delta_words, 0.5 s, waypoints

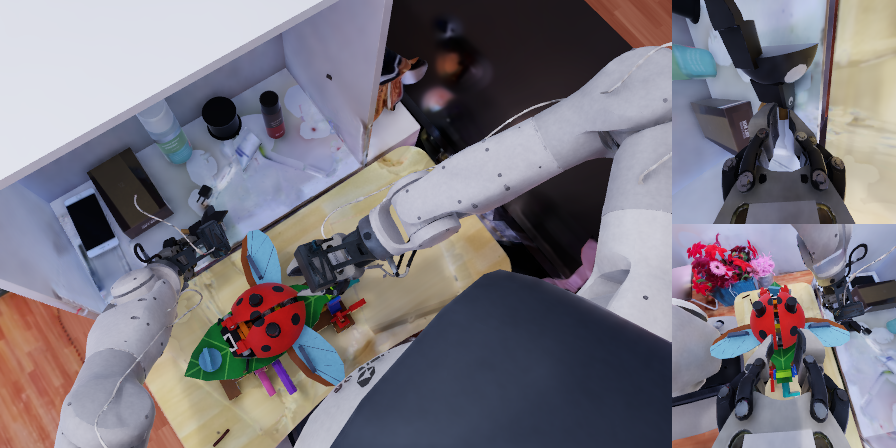R -61 902 177, -79 50 -36, -41 0 91, 27. L -306 1121 298, 7 79 60, 45 51 -73, 12. Camera 1150, 0 95 30, 100 0 0

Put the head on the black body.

R tipaway 0 open 1 L left 13 up 37 near 17 tipnear 1 ccw 3 tipleft 1 close 12
